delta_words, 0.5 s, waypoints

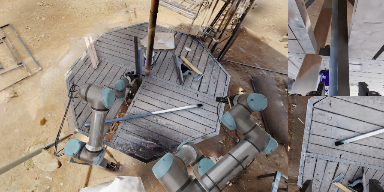R 505 875 459, 5 87 48, -99 -1 13, 87. L -76 1208 926, 38 50 78, -91 9 40, 56. Camera 1298, 0 87 49, 100 0 0

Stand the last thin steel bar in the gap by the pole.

R open 1 L left 43 up 26 near 66 tipnear 20 ccw 15 tipright 14 close 1
